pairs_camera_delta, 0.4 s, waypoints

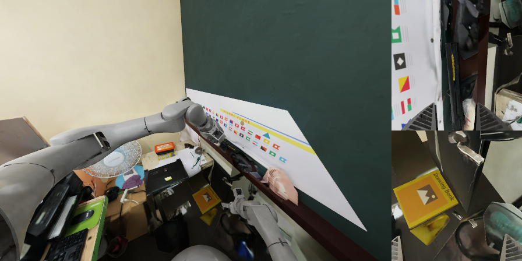R 251 514 778, -1 48 88, 100 -3 3, 119. L 142 46 669, 48 36 80, -64 77 4, 48. Base. Camera 820, -1 -86 -51

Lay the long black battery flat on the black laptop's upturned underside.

R: position x=+0 y=+0 z=+0 grip=-1 | L: position x=+99 y=+52 z=+90 rotation rx=-6.6 ry=-12.2 rz=+8.3 grip=-1
